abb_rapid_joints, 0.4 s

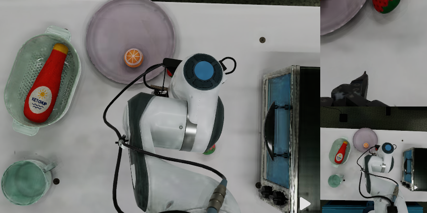R joints -10 29 5 -119 1 141 1, 548 -39 77, -9 3 -100, -12 -99 -2, 83. Camera 503 21 1061, 4 -2 -100, 2 -100 2
MoveAbsJ [-10.2,28.6,5.2,-119.1,1.1,140.7,1.1], vmax, fine, tool0;
g_MoveTo 83.2;

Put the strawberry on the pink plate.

MoveAbsJ [-17.0,19.8,6.0,-133.8,-1.2,149.2,-17.6], vmax, fine, tool0;
g_MoveTo 83.0;
